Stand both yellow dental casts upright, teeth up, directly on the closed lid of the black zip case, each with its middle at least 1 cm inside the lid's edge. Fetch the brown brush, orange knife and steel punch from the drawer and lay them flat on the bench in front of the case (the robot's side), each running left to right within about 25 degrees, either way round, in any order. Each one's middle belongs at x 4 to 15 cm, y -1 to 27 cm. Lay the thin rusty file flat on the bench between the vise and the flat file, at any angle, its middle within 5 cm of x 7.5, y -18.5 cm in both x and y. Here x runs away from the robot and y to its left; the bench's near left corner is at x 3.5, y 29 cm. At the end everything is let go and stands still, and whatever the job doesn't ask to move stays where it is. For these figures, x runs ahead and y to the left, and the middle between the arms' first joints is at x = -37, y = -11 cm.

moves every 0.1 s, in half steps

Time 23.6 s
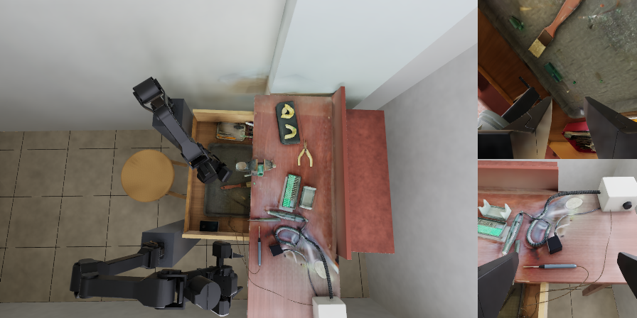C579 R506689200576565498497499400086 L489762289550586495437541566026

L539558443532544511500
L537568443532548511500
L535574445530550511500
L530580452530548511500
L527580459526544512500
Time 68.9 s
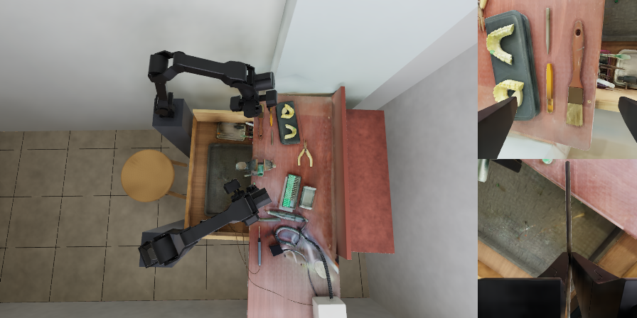C579 R509751256501598521554517417002 L524730346535592482406535500085

R651518517510464462498
R629518508506468466498
R586512504504478477498
R536504500502492489498
R508500501
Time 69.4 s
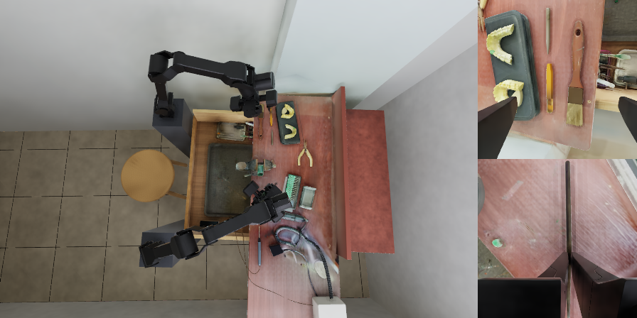C579 R531755258514595528571510430002 L524730346535592482406535500085

hold
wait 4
R500504502
R500508500
R500510500
R500510500
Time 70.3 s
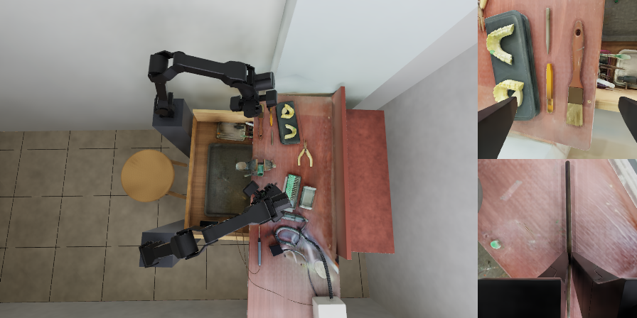C579 R531756258515595528571510430002 L524730346535592482406535500085

R498510500
R500512500
R500510500
R498510500
R498514500
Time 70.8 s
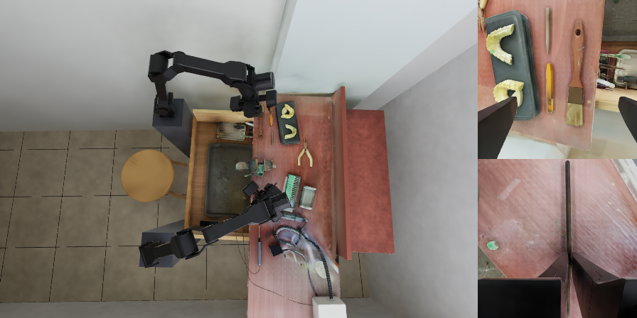C579 R531757258515595528571510430002 L524730346535592482406535500085

R500500500
R500500500
R500502500
hold
hold
R500502500500500500514
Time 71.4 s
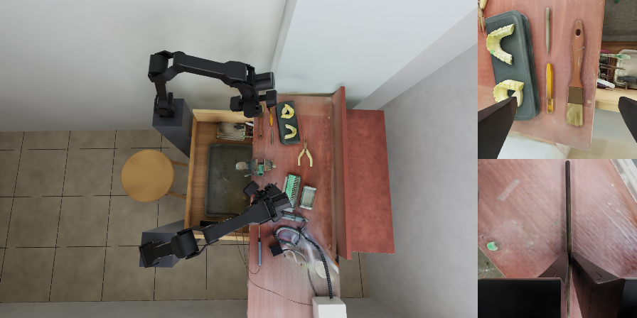C579 R531757258515595528571510430002 L524730346535592482406535500085

R498504500500500500512
R492470491500500500510
R489436482
R465412474500500498540
R442406471502500498540
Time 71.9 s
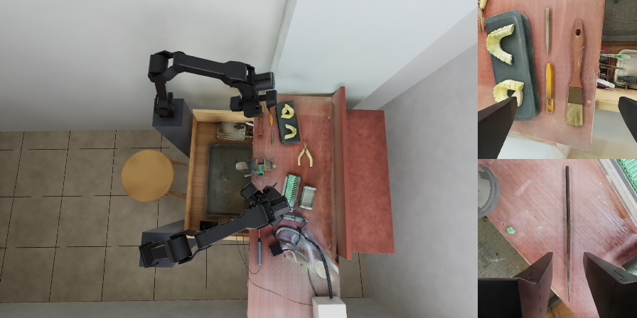C579 R528747255515595528570510430026 L524730346535592482406535500085

R431412467500500500540
R429412465500500500538
R458444481500500500524
R485482494500500500507
hold
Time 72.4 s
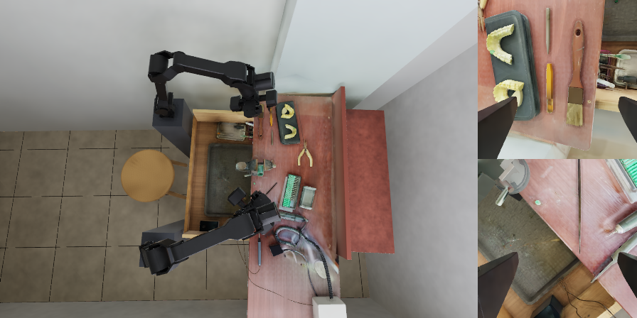C579 R516731250515595528570510430086 L524730346535592482406535500085

hold
hold
hold
hold
hold
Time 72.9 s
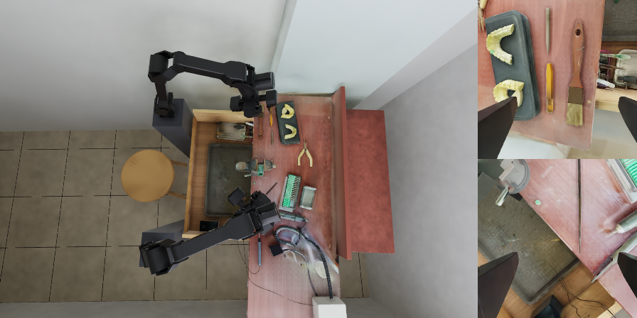C579 R516731250515595528570510430086 L524730346535592482406535500085

hold
hold
hold
hold
hold
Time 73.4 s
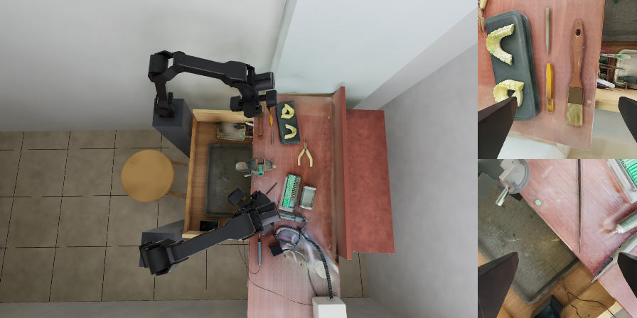C579 R516731250515595528570510430086 L524730346535592482406535500085

hold
hold
hold
hold
hold
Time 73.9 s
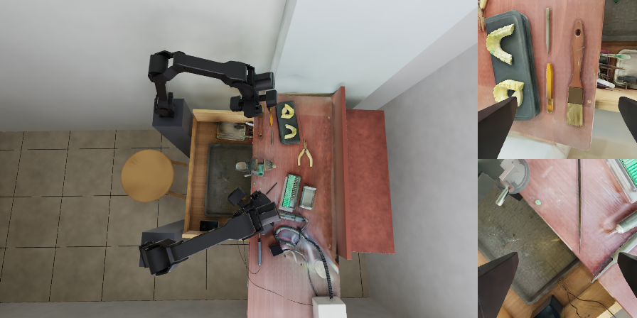C579 R516731250515595528570510430086 L524730346535592482406535500085

done
